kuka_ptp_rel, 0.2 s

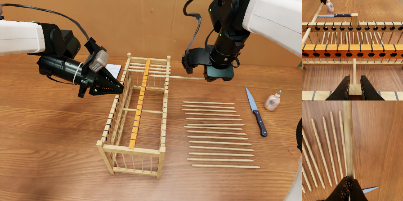R joints 10 111 102 -64 5 -80, 433 -190 175, 30 -4 -95, 95 -2 30, 5. L joints -3 110 83 -62 66 89, 352 79 187, -3 -91 -41, -100 4 0, 12. Camera 23 -31 523, 66 3 -75, 7 -100 2

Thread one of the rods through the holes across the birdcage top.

R: PTP_REL {A1 0.74, A2 0.09, A3 0.00, A4 0.04, A5 0.16, A6 0.67}
R: GRIP(0.0)
L: GRIP(0.0)
